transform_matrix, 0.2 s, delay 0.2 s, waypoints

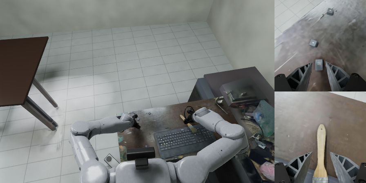R 431 -406 47, 32 14 -94, 40 -92 0, 36. L 442 14 33, 32 -27 -91, -65 -76 0, 27. Camera -94 11 1266, 57 -3 -82, -8 -100 -3
right matrix: 0.858 0.398 0.324 0.431 0.373 -0.917 0.140 -0.406 0.353 0.001 -0.936 0.047; gripper: 0.036
left matrix: 0.692 -0.648 0.318 0.442 -0.589 -0.761 -0.270 0.014 0.417 0.000 -0.909 0.033; gripper: 0.027

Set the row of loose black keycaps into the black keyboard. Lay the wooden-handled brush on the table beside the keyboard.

right matrix: 0.861 0.398 0.316 0.428 0.372 -0.917 0.141 -0.406 0.346 -0.004 -0.938 0.023; gripper: 0.000
left matrix: 0.691 -0.649 0.320 0.442 -0.590 -0.761 -0.270 0.015 0.419 -0.002 -0.908 0.014; gripper: 0.000
